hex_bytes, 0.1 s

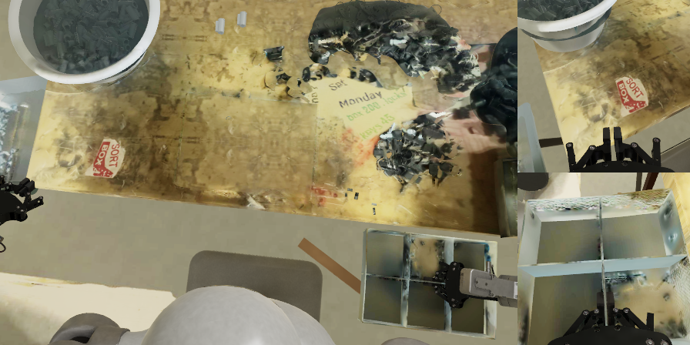R 356 955 -26, -71 70 9, 12 -1 99, 3. L -437 828 153, 37 59 72, 89 1 -46, 4. Camera 958, 0 98 21, 100 0 0

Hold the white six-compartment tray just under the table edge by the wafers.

7CF804832800800800FFF800800800800800800F56
